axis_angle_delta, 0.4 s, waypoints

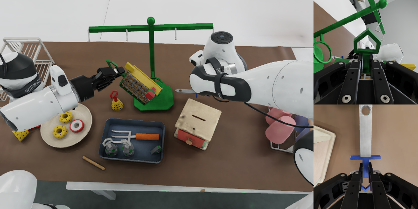R 544 -189 74, 9 0 -100, 99 -4 9, 13. L 438 138 324, 64 -75 -16, -19 -36 91, 13. Camera -14 -2 856, 52 2 -85, 3 -100 0

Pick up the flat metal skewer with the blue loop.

right position: -1.8 -6.4 2.5; rotation: -0.90 0.16 0.42 0.1; gripper: 0.0
left position: 1.7 -4.3 -0.3; rotation: 0.89 -0.19 0.41 15.8; gripper: 0.0
